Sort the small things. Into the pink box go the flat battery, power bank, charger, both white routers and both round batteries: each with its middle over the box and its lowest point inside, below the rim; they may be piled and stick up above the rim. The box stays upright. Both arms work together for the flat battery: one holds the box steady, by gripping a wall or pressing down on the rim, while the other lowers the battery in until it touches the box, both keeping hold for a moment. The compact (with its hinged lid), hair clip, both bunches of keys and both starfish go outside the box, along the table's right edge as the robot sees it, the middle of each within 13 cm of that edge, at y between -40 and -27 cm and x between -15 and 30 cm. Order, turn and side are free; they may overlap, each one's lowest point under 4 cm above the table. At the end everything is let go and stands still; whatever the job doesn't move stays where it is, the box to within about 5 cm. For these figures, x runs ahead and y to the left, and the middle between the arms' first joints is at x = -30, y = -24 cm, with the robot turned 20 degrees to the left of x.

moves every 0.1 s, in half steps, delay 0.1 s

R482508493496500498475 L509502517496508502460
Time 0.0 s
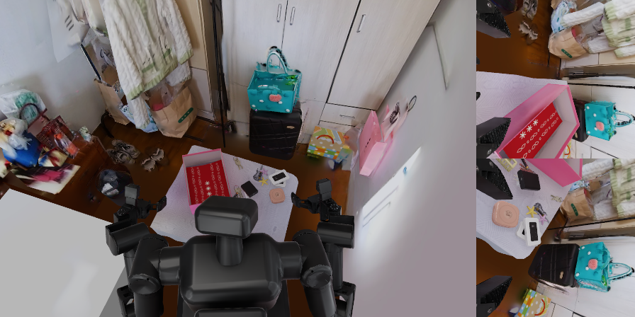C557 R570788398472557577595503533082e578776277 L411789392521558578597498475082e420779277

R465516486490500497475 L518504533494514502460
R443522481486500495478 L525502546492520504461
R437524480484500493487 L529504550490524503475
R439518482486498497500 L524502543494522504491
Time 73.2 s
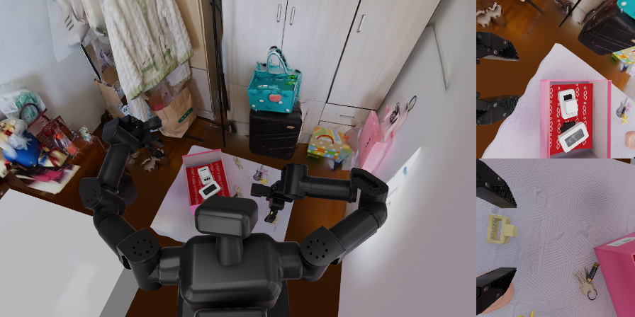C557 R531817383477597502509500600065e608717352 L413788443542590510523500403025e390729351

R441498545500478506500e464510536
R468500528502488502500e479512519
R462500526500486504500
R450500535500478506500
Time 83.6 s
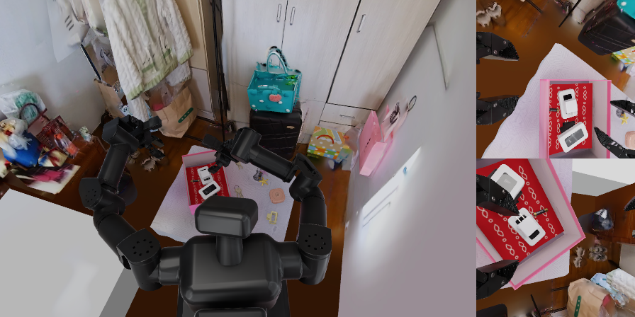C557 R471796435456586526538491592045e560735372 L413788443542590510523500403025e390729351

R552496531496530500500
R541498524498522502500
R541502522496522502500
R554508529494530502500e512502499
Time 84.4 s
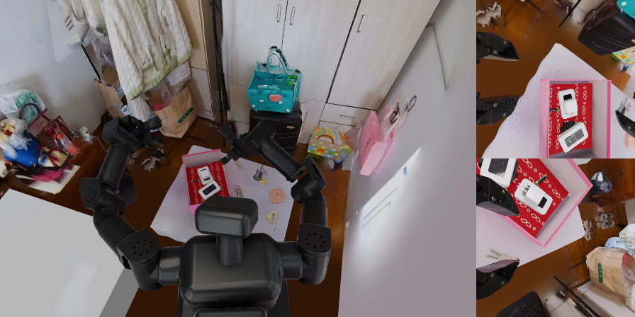C557 R490797447467587538568494573045e563737371 L413788443542590510523500403025e390729351

R533528516494522502500e510502499
R539540522496526504500e512504497
R547538525498522500500
R531546512496522500500
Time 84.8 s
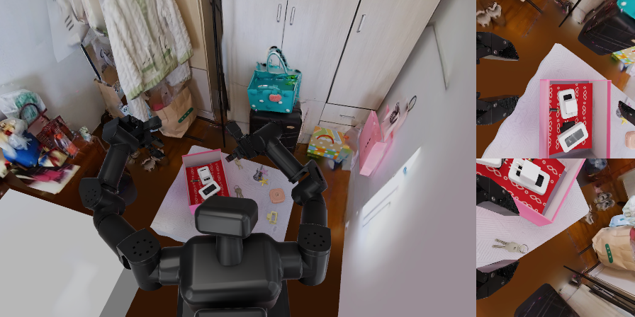C557 R498804451472587540579497561045e563740370 L413788443542590510523500403025e390729351

R518550509496522502500
R518552505496520502500
R514538505498514502500e504506496
R506530502498510502500e504500498
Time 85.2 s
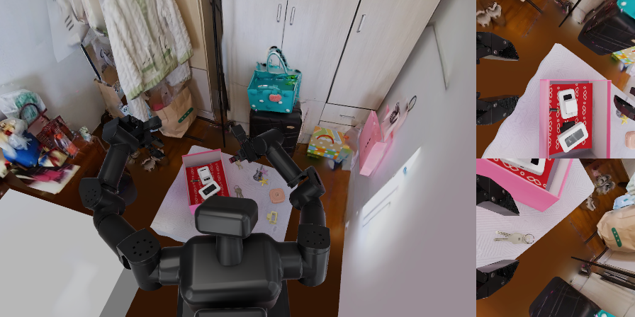C557 R499812452475588541587501550045e562744368 L413788443542590510523500403025e390729351

R512528505498510498500
R508526500498508500500
R500522498498506500500
R504518500
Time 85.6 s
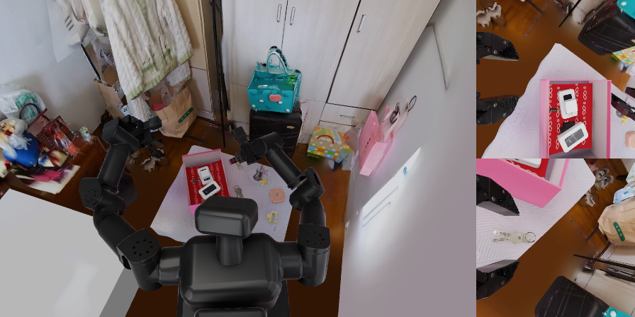C557 R501816453479588542589500545045e562745368 L413788443542590510523500403025e390729351

R500514500500504500500
R504516500500506500500
R502516498
R502514498500504500500
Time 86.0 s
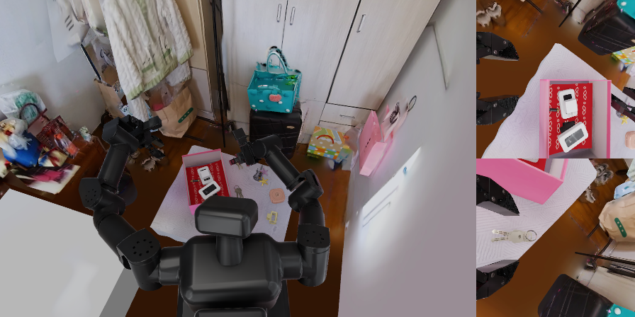C557 R501819453480588543591500542045e561746367 L413788443542590510523500403025e390729351

R502508498
R502506498e506494502
Re506492504
R506500502
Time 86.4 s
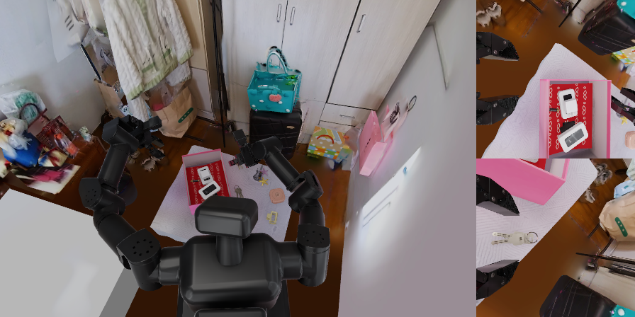C557 R501820453480588543591501541045e561746367 L413788443542590510523500403025e390729351

R504502500
R504502500
hold
R500512504
R500520508
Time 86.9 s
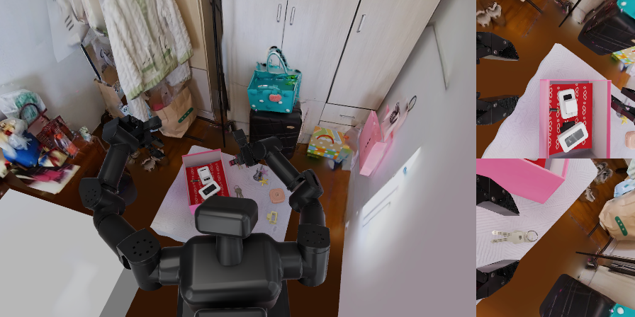C557 R501821453480588543591501541045e561746367 L413788443542590510523500403025e390729351

R498522508
R500518506498500498500
R500514504
R502512506
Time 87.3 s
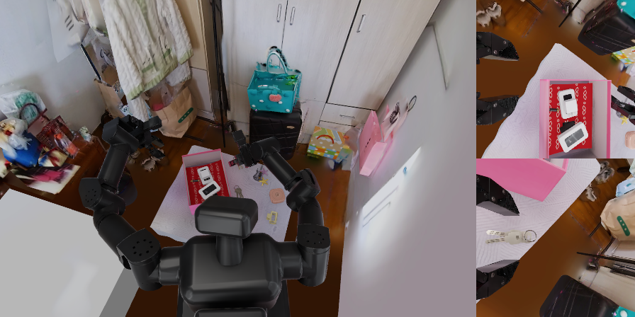C557 R500824454480589542591501541045e558745368 L413788443542590510523500403025e390729351

R500512506
R500512506
R500512506
R502508504
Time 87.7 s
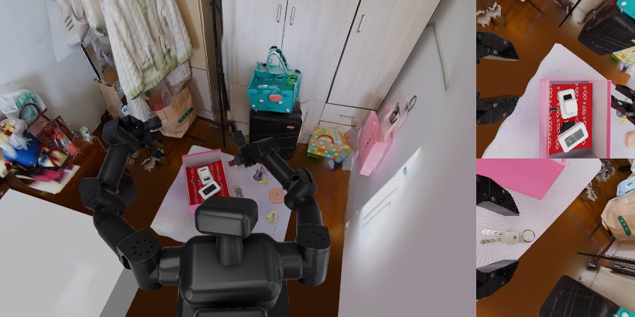C557 R500826456480588542591501541045e556745368 L413788443542590510523500403025e390729351

R502504500
hold
Re506492504
R502500500500500500460
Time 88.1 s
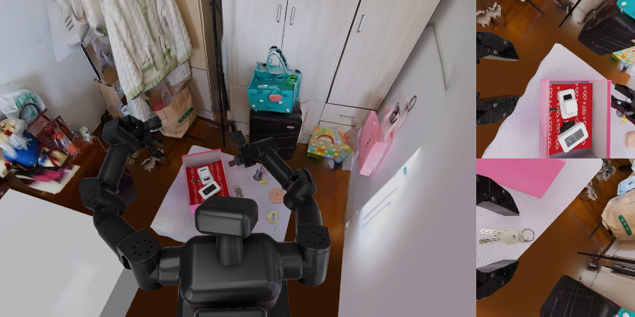C557 R499827455480589542591502541045e556744368 L413788443542590510523500403025e390729351

R508500502502500496460
R508502502500500498464
R502502498500498500476
R504502500500500498476
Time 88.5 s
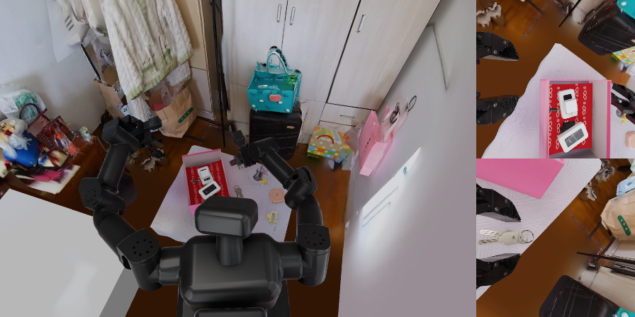C557 R500826456480588542591501542025e557743369 L413788443542590510523500403025e390729351

R504502500500500498476
hold
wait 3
R500484498
R500466498
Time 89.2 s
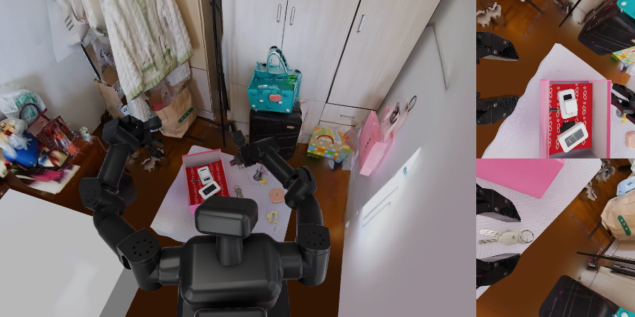C557 R500826455481589542591499542025e558743369 L413788443542590510523500403025e390729351

R516448493
R535438488
R553458481
R556480473
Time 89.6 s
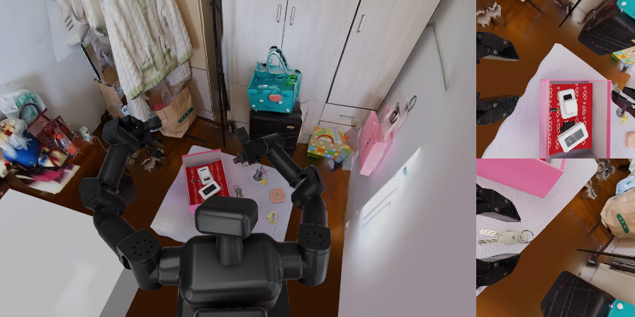C557 R507816453481589542591499541025e566743367 L413788443542590510523500403025e390729351

R560492469
R560494469
R562496469
R560498469
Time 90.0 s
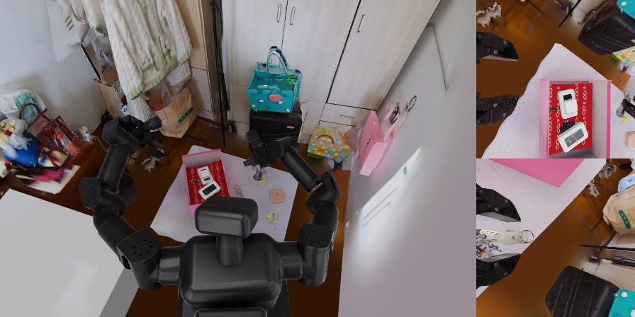C557 R520815447481589542591499542025e580745362 L413788443542590510523500403025e390729351

R560496471
R560494469
R562496469
R560498469
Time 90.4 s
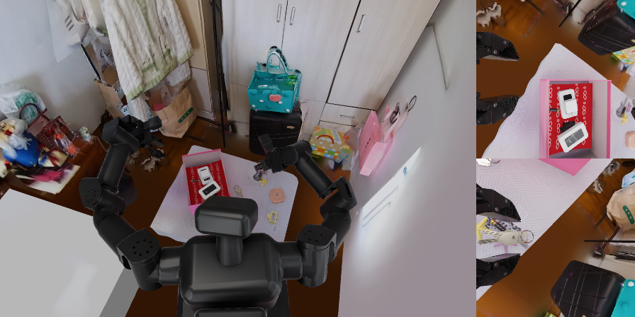C557 R534815441481589542591499541025e592744355 L413788443542590510523500403025e390729351

R560496469
R560496471
R562496471e545496456
R562498471e543496454
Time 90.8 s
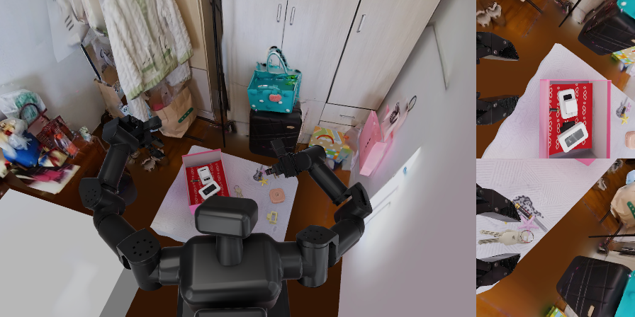C557 R547815435481589542591500542025e602742347 L413788443542590510523500403025e390729351

R562498471
R553512477
R541522482
R529524482
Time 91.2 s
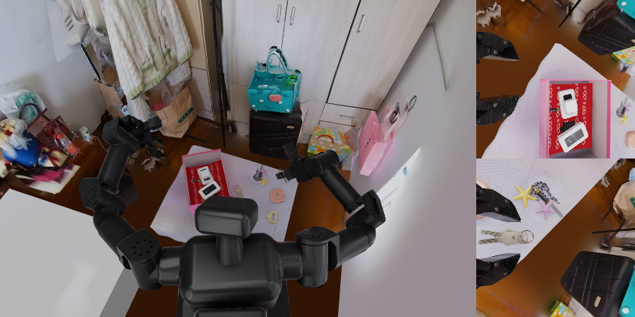C557 R558817430481588542591500542025e609741340 L413788443542590510523500403025e390729351

R523520485
R512520493
R502520496
R498520498
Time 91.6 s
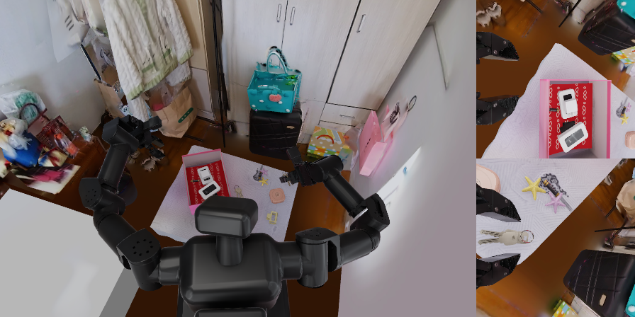C557 R561821428481589542591499542025e611740337 L413788443542590510523500403025e390729351

R498516500
R500514500
R500514500
R500514498
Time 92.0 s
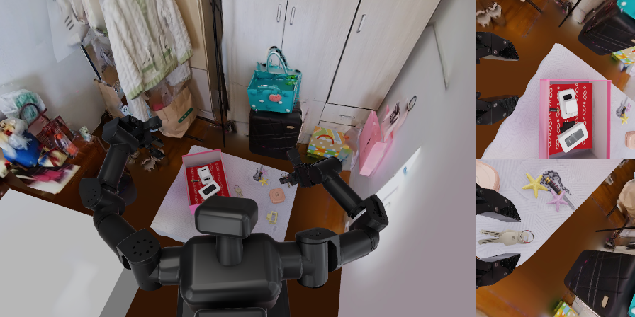C557 R561823428481589542591500542025e610741337 L413788443542590510523500403025e390729351

R498512498
R498508500
hold
hold
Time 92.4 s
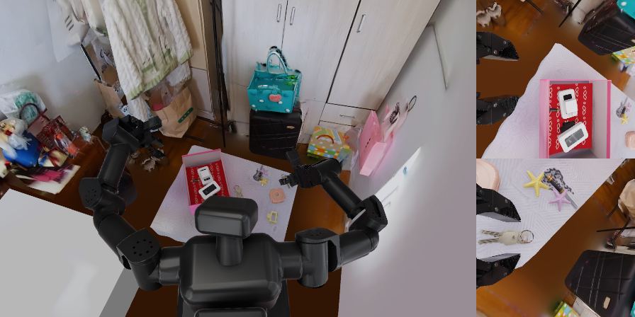C557 R561825428481589542591500542025e610742337 L413788443542590510523500403025e390729351

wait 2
R500500500500500500515
R500498500500500500515
R500498500500500500513
R500498500500500500507
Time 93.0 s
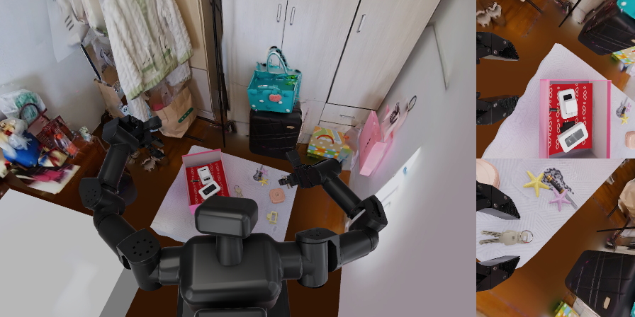C557 R561825428481589542591500542037e610742337 L413788443542590510523500403025e390729351

hold
hold
hold
hold
R500484500500500500525
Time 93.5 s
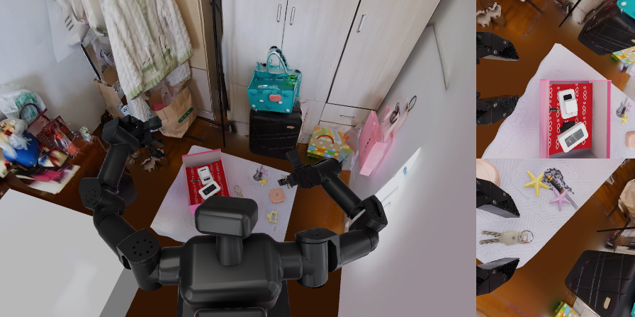C557 R561825428481589542591500542039e610742337 L413788443542590510523500403025e390729351

R500466500500500500525
R480456503496498498520
R456456501490496495509
R434468502488494495500
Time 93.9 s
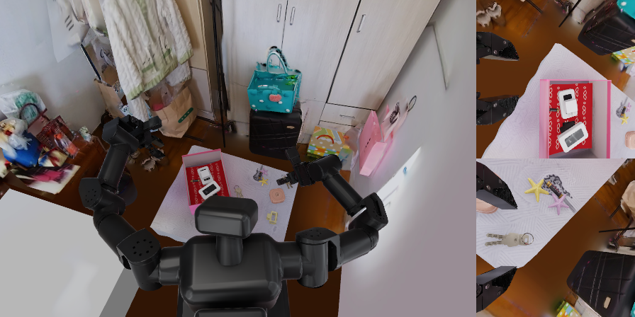C557 R557819426482591537590500543064e607741341 L413788443542590510523500403025e390729351

R434480504486494493500
R440488501486496493500
R444494499488496493500
R454500499488496493500
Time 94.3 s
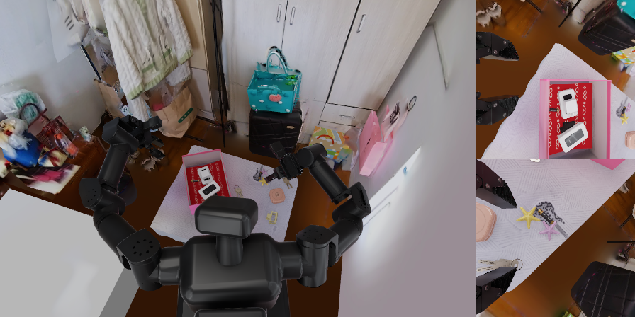C557 R544816426485595528589500546064e597742352 L413788443542590510523500403025e390729351

R458502500490496495500e466476542
R470502500492498496500e480468535
R488512501494498494500
R492520502496498496500
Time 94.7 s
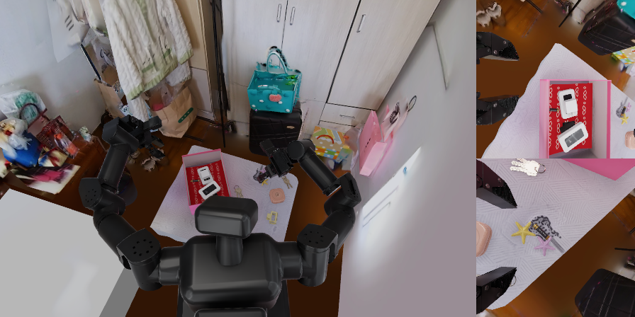C557 R536816426487597522588501548064e591740359 L413788443542590510523500403025e390729351

R494518500496500496500
R496514500e495482512
R496512500498498500500e499478512
R502512500498498498500
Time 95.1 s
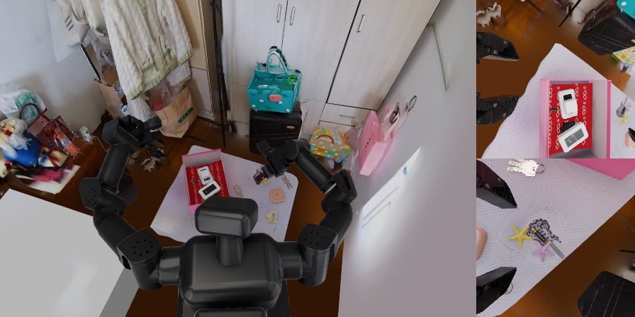C557 R535820425488597520587501549064e588739361 L413788443542590510523500403025e390729351

R498512500498500496500
R496512502498500498500
R498508500e496488508
Re500488506
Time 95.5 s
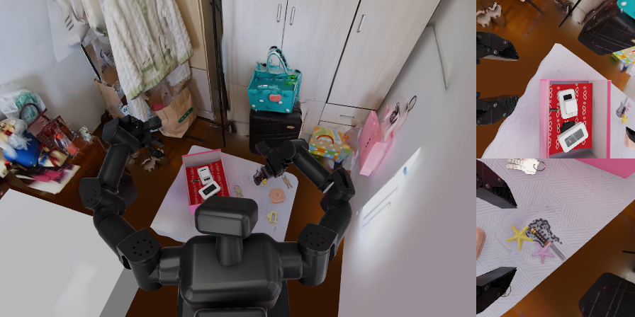C557 R534822425489598518587501549064e588738362 L413788443542590510523500403025e390729351

R504500502
hold
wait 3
R496510504498498500500
R494518506498496498500
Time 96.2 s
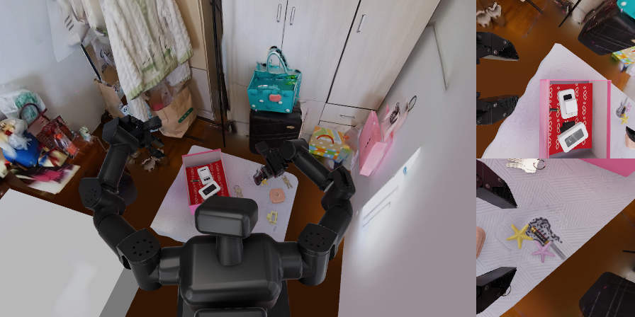C557 R534822426489598518587500550064e587737363 L413788443542590510523500403025e390729351

R496520504498494498500
R498516504
R500512504
R500512502e500490504
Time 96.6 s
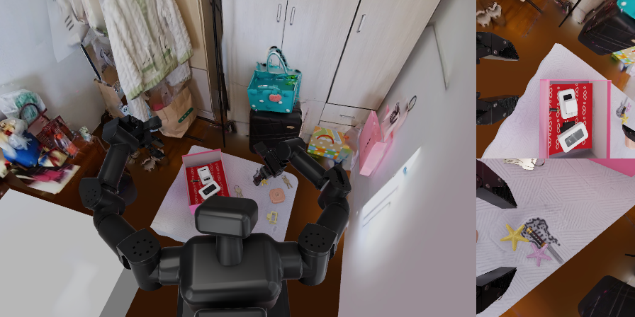C557 R533826427489598517585500552064e585736364 L413788443542590510523500403025e390729351

R500512502e502488504
R504514502
R504510502
R502504500
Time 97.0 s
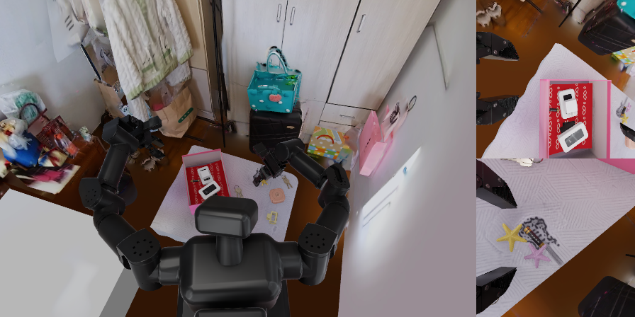C557 R533828427490598517585500552064e584736365 L413788443542590510523500403025e390729351

R500502500
hold
hold
R500502500500500500460
R500502500500500500460
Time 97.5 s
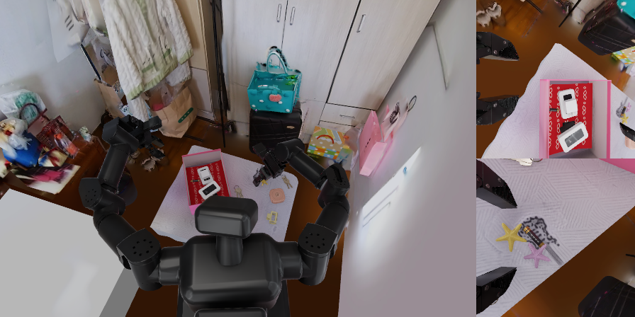C557 R533828427489598517585500552059e584736365 L413788443542590510523500403025e390729351

R500502500500500500460
R502504498500500500460
R502504498500500500460
R500504498500500500460
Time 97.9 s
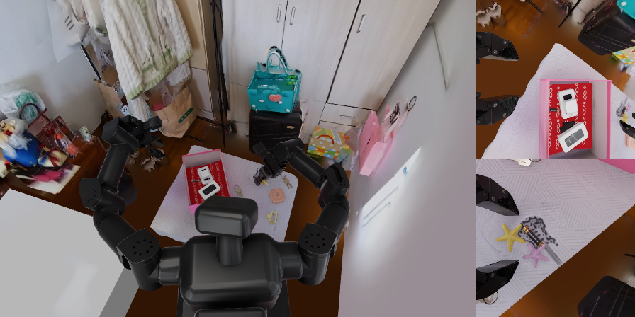C557 R533828428489598517585500552045e584735365 L413788443542590510523500403025e390729351

R502504498
R502504496
R502504496
R502504496
R502504496
R502504496
R502484496
R502464494
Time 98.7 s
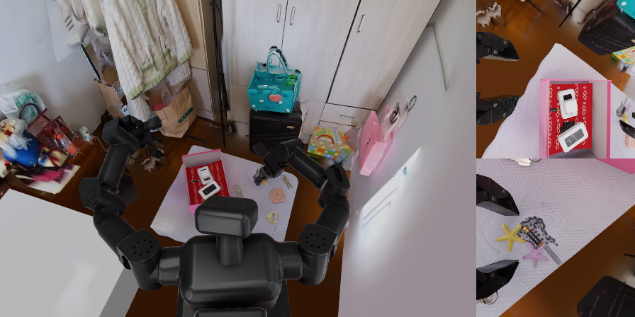C557 R533827427489598517585500552045e586735364 L413788443542590510523500403025e390729351

R526450495500512498490
R548442499502526500490
R562472500502528500490
R554502497502522500490
